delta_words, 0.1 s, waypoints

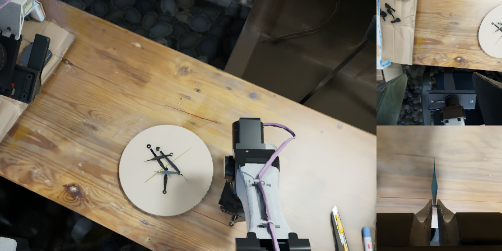R 93 1085 210, 0 100 1, 94 0 -34, 6. L -281 784 371, 15 87 46, 94 1 -33, 87. Camera 1111, 0 94 35, 100 0 0

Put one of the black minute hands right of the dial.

R right 2 down 9 near 4 tipnear 1 cw 1 close 6 L right 0 tipaway 0
